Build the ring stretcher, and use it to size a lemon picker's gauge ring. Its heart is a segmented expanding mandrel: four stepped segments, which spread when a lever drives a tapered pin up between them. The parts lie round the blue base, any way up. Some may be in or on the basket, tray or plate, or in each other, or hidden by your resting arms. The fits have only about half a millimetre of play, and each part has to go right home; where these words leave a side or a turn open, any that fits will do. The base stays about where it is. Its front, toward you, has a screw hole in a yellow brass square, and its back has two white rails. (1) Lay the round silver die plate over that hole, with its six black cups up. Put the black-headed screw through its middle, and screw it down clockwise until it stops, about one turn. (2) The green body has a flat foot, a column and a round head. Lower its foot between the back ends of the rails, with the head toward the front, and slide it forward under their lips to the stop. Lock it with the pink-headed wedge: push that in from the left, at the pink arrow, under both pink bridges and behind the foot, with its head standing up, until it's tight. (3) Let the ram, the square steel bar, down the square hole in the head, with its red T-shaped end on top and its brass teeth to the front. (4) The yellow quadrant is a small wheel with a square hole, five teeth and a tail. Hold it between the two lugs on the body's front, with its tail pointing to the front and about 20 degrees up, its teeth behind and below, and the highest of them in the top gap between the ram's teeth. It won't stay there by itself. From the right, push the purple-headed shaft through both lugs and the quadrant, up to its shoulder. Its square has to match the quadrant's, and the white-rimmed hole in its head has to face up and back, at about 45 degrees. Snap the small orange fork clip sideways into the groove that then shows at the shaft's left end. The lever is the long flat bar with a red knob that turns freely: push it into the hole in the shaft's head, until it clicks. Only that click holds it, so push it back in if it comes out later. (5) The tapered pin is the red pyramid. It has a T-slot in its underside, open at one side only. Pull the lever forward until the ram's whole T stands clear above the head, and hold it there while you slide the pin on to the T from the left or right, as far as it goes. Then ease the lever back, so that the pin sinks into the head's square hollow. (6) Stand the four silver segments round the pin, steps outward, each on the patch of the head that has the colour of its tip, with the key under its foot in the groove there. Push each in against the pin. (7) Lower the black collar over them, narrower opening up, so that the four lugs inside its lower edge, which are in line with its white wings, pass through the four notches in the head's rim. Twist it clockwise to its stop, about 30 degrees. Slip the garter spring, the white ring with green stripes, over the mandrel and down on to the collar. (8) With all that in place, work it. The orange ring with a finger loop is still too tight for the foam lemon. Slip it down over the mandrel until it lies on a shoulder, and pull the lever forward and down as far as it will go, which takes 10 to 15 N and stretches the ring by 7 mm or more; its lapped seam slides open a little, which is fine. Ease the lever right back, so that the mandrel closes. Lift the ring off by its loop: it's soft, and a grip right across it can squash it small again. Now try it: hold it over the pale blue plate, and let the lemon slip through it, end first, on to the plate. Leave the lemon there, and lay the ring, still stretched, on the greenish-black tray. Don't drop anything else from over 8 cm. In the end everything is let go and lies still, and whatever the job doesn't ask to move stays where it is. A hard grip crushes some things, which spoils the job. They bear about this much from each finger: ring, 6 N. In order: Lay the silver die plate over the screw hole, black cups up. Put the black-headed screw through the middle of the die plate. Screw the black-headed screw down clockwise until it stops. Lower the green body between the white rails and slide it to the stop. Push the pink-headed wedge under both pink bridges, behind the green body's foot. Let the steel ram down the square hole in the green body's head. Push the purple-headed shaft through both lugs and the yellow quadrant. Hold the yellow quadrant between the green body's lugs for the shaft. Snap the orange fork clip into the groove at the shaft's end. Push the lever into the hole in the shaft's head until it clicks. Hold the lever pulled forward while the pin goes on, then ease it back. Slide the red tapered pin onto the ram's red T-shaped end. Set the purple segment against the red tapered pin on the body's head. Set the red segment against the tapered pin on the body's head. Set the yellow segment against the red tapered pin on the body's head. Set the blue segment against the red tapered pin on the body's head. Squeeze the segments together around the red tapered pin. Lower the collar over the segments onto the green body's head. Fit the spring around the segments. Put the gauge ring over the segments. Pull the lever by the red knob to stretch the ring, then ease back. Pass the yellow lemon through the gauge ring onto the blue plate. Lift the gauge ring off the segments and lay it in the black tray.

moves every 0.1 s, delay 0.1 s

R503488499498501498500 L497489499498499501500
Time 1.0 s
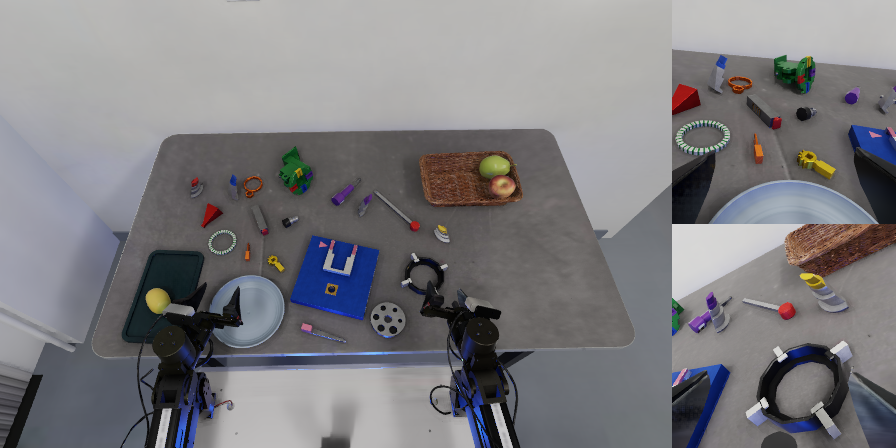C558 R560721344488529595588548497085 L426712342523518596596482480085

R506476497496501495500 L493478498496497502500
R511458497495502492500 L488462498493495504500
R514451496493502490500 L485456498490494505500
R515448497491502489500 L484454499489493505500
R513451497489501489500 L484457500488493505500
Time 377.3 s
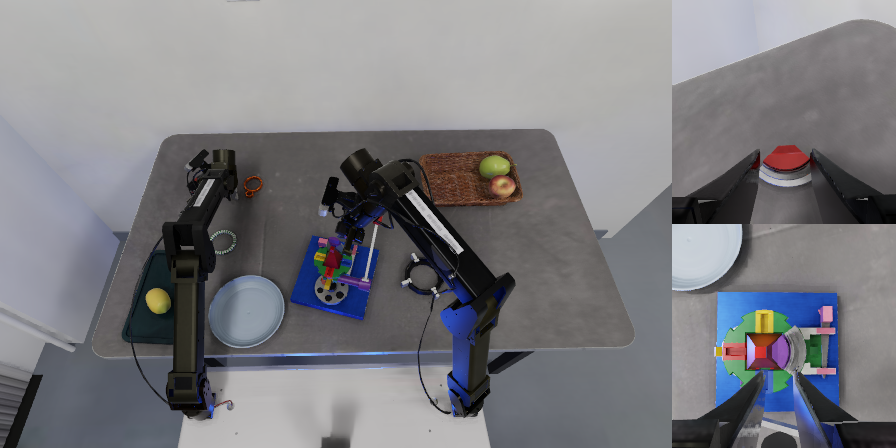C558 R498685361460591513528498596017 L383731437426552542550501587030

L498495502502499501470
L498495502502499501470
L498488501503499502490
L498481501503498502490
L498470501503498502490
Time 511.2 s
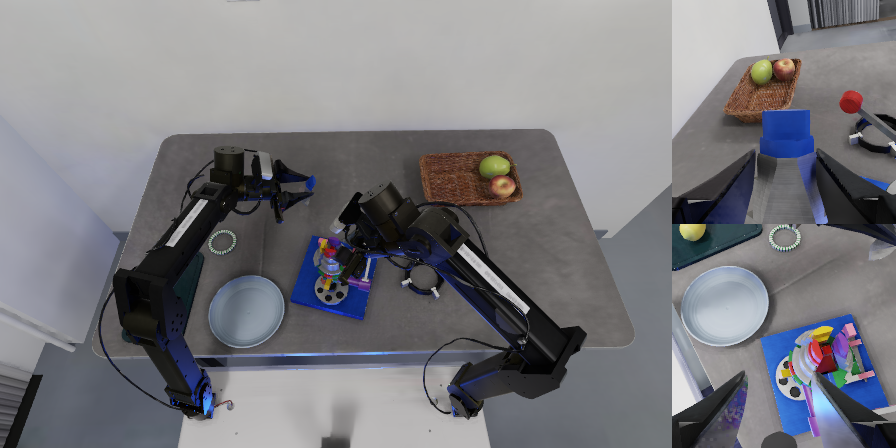C558 R497668341442576528550506586039 L480677387592531526521518404036

R495495503503489504500 L509492480
R496495502503489504500 L506496480501501501490
R497494504504487506500 L507498475501501501490
R498494505505485507500 L511491467502503501490
R497494502504489505500 L507491480
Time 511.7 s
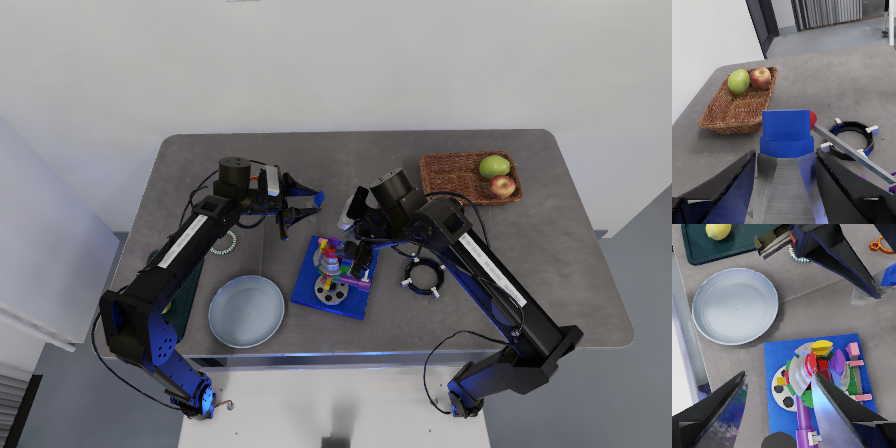C558 R498667344435573521535504594039 L486673373593531521515521403036

R497493503504489506500 L504496480501501501490
R499492505505488507500 L504499474501501501490
R500491505506487508500 L506495468502502501490
R497492502505490506500 L504495482
R499490504506488508500 L502498490501500501490
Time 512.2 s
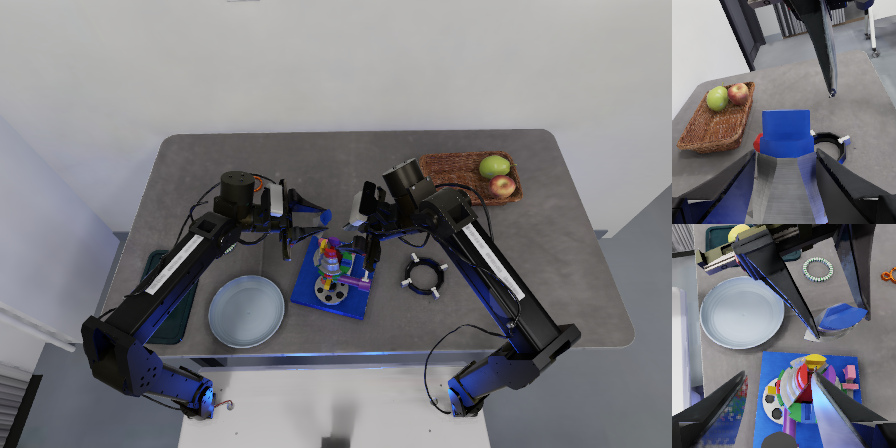C558 R499666347428568515520500598039 L490669360594530516509524403036

R501488507509485511500 L500501490
R504485509511484513500 L500500492
R503485507512484513500 L500499498
R502487505509488510500 L499501503
R501488503508491509500 L499502503
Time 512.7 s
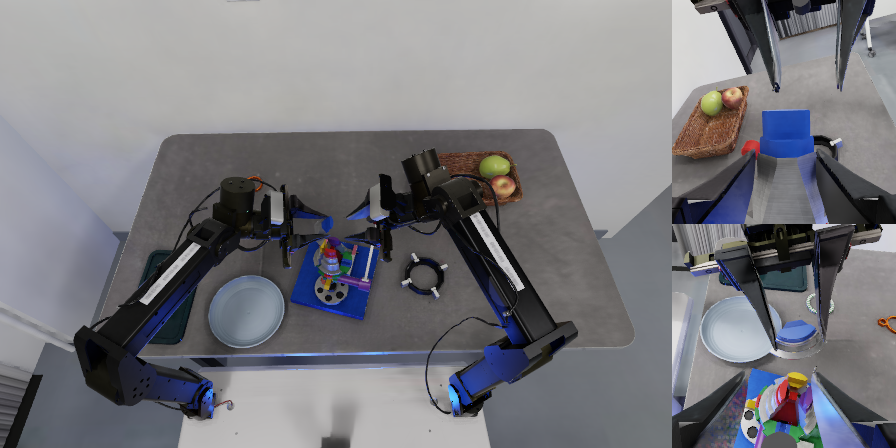C558 R501663351418557508503490599039 L490668356594531516508525404036

R502489502507492508500 L499501503
R502490502507493508500 L499501503
R502490502506493507500 L499501503
R501491501505494506500 L499501503
R501492500505495506500 L499501503
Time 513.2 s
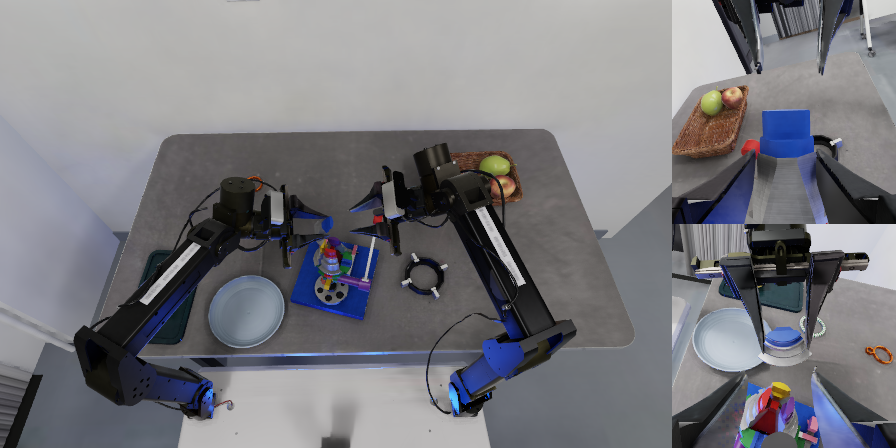C558 R503660353413549506496480598039 L490668356594531516508525404036

R501491500504495506500 L499501502
R500492500503496505500
R499494498502497504500
R498496497500498503500
R498495497500498503500
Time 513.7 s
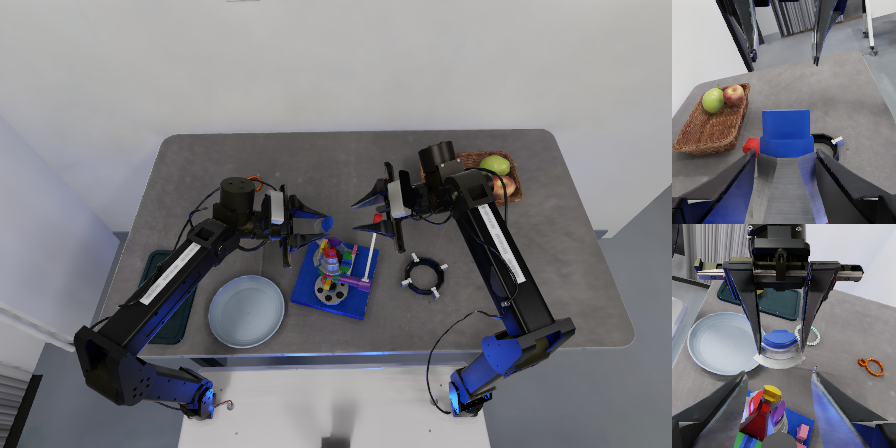C558 R504659354412546505493476597039 L490669356594531517509525404036

R498494497501498503500
R498494498500498503500
R498495498500498503500
R498495497500498503500
R498496497500498503500
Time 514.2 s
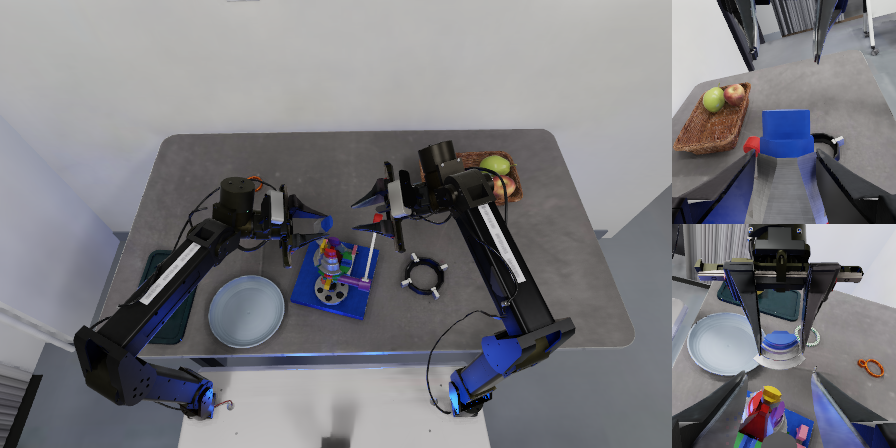C558 R504659354411546505493475597039 L490669356593531517509525404036

R498496497500498503500
R499495498500498503500
R498495498500498503500
R498495497500499503500
R498496497500499503500
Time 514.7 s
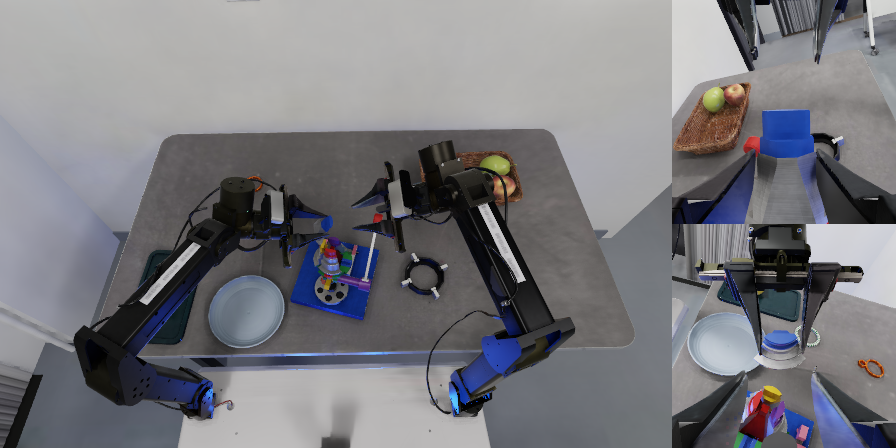C558 R504659354411546505493475597039 L490669356593531517509525404036

R498495498500499503500
R498494498500498503500
R498495498500498503500
R498496497500498503500
R498496497500498503500
